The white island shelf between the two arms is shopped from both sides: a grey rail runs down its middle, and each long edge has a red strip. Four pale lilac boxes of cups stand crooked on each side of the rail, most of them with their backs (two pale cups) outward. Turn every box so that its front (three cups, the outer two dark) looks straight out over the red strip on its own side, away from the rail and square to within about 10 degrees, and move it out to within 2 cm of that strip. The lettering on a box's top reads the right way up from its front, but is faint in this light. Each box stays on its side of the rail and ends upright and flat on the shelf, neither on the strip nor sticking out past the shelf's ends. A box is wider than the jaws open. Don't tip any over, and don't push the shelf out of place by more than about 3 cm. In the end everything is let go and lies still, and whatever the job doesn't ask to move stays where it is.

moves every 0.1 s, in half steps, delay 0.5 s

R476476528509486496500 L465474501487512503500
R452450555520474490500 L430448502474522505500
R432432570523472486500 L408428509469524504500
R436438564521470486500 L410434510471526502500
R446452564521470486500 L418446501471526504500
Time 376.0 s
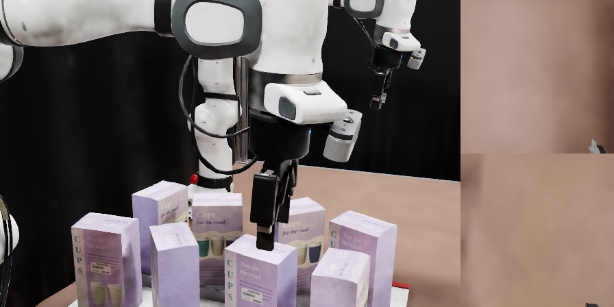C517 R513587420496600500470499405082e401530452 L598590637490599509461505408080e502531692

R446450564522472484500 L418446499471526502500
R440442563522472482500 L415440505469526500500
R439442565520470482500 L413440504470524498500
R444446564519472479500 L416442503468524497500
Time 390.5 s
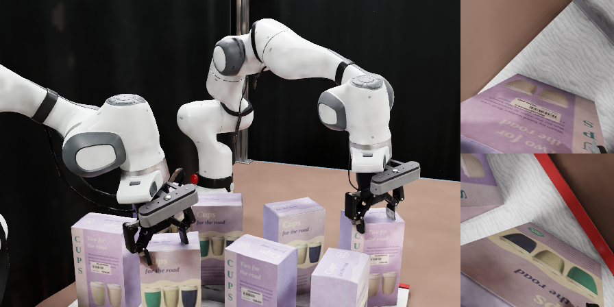C517 R466644518518598512419522446082e350539470 L583642552514599507412516456081e512553649

R479512492498520502500e470528516 L494512517500520500500
R481512492498518502500 L496512518500520500500
R481512494499520504500 L496510520502524502500
R481514494499520504500 L496510520500522502500
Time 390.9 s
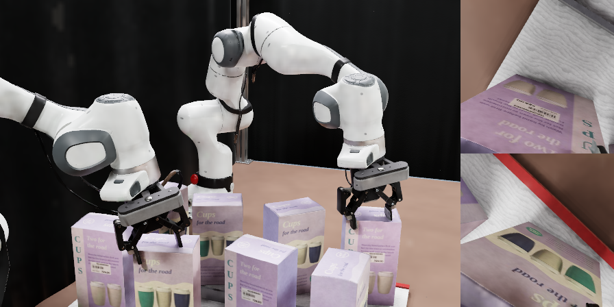C517 R463644517520598508409522466082e343544472 L581642555515599503403515479081e511549654

R485512495498512502500 L496510511500510502500
R489512496 L496510507
R493512496 L499510506
R493514494 L499510506
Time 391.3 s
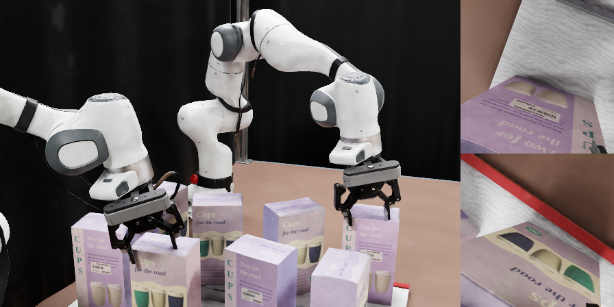C517 R460644516522598504404522483082e337549475 L580642558516599500401516499081e510545658

R493514496 L497510505
R493514496 L497510505
R493512496 L499510506
R493512496 L499510506
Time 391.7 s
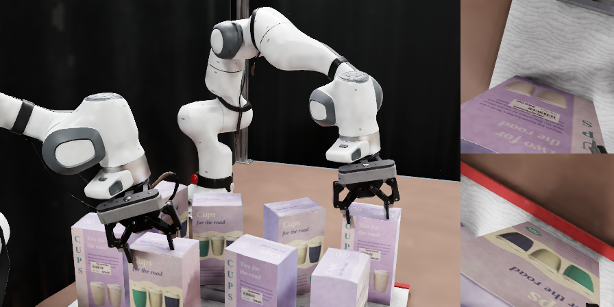C517 R459644516522597502403522489082e335551475 L580642560515599499401515506081e510544660

R493512496 L497510505
R493514496 L497510505
R493514496 L499510506
R493512496 L499510506
R493512496 L497510505
R493468492499488504500 L498466502502488500500
R494422489499476504500 L498420498502476500500
R486420507495470503500 L482418496503490505500
R475458530487466503500 L467452503503506507500
R474494546483464503500 L458498508502512511500
R478492547485464503500 L460498506502512509500
R474496546487466505500 L456488507502512511500
R474500548485466505500 L453490509502512511500
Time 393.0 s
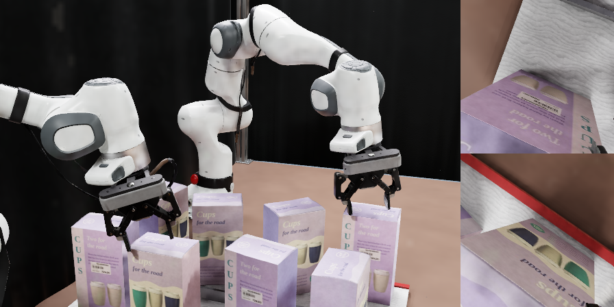C517 R458636515521598504404521481082e333552473 L580636560515599501401515497081e509544660

R474502548485464505500 L457498509500512510500
R476502548487464505500 L459498510500512508500
R474504548487464505500 L455498509502512511500
R474506548487464505500 L453498509502512511500
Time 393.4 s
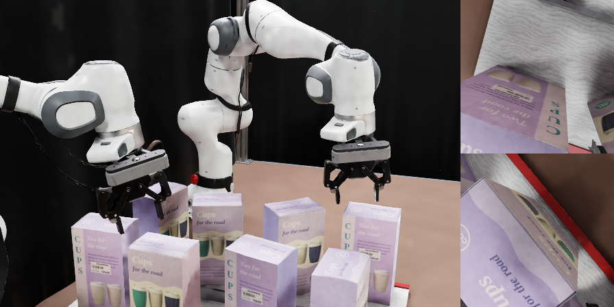C517 R453630523518598500413515453082e335550470 L573630561509600503400509504081e508542662

R474506548486466507500 L458500508500512510500
R476506546488466510500 L457500509500512508500
R476506548488464510500 L455500509500510510500
R476506548486464507500 L456500507500510510500
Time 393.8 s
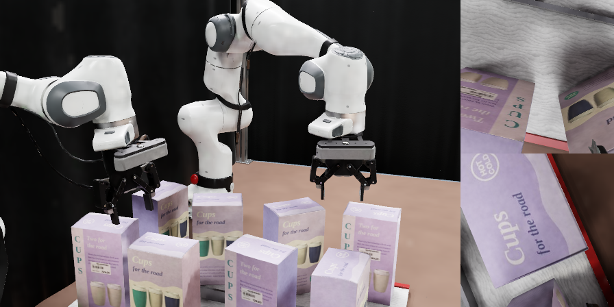C517 R446630535515599493431505428082e341545470 L563629562501600504401501514081e506540665

R476504548486466507500 L458500508500512510500
R478502545488470508500 L461500508500512508500
R490502529492480507500 L473498504499506506500
R498502510494462509500 L476498505499506506500
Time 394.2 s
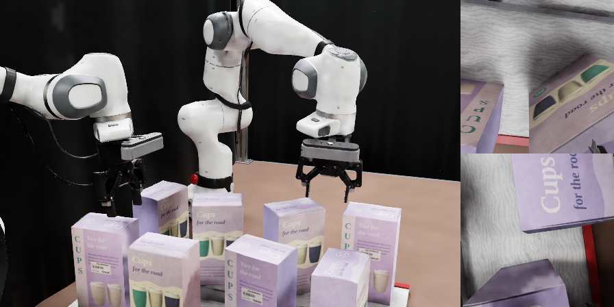C517 R439631546512599488454494412082e348540471 L554630564494600506403493523081e504539666

R500504498494442511500 L474498507499508506500
R500502498496446511500 L470498506499506506500
R503504496497472505500 L481498504
R502504498497478504500 L487498503499504504500
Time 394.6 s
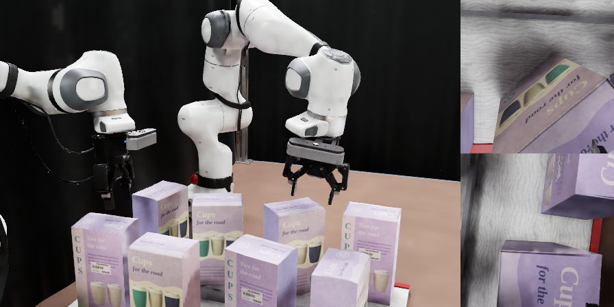C517 R434631555510598482475485404082e356537474 L546631565489599507405487530081e503538667

R500502500497472505500 L487498503499504504500
R500502500499470506500 L483496503499504504500
R504502499499470506500 L483498503499504504500
R500502498497468505500 L483496503499504504500
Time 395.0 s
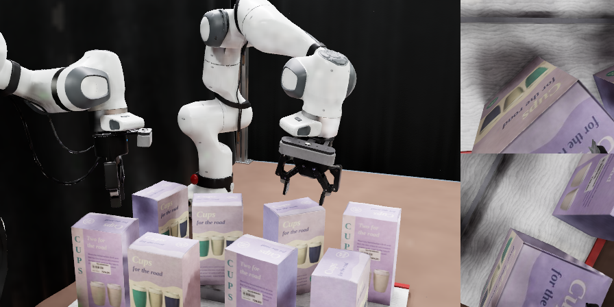C517 R434631556509598481511480403082e362534473 L541631566485599508408483534081e502538668

R498504498497472505500 L485498503
R500502498499488504500 L491496502
R502502498 L495496503
L498496500
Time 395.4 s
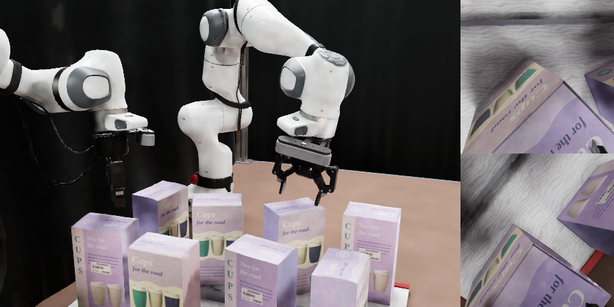C517 R434631556509598482532479407082e365533472 L538631567482598508409481537081e502537669

hold
hold
hold
hold
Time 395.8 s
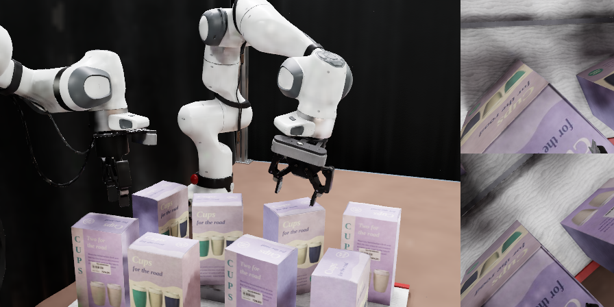C517 R434631556509598482546480413082e366533471 L536631567481598509410479538081e502537669

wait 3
R500532500 L500530500
R500562502 L500560500
R500568500 L500570498
R502544500500494498500 L503548496500498500500
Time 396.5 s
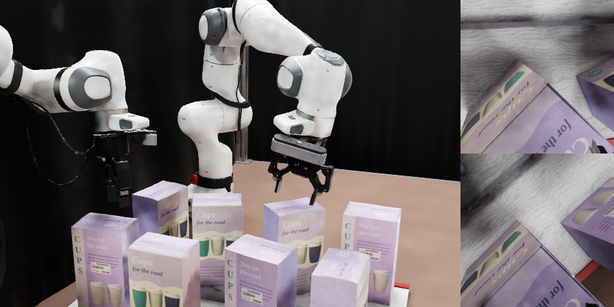C517 R434631556509598482545479413082e367533471 L536631567481598508410480538081e502537669

R500528500498490498500 L502526498500494500500
R496518497498484498500 L504514503500486500500
R495512497502478500500 L503512505498482500500
R490510500502470500500 L507508506498474500500
R485510503502464500500 L509508504500468500500
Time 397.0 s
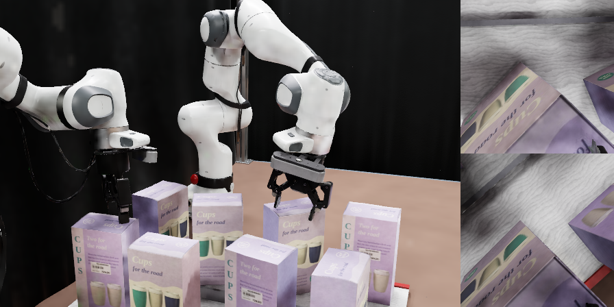C517 R434642556509598482546480414082e370532472 L536641567481598508410479538081e503538668

R480510508502462500500 L514510503500468500500
R476510505502462502500 L516508501500468498500
R473510503500462502500 L518510504500468498500
R473510501500462502500 L517508506502468500500
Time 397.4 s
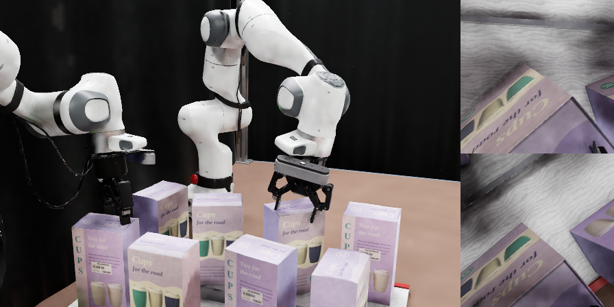C517 R433644556512598482557478421082e370532472 L536643568480598505406479527081e503538668

R474510499499462504500 L517510508500468500500
R474510497499462504500 L516510510500468498500
R475512495500462502500 L514510511500468498500
R475512493502462502500 L512510511502468500500
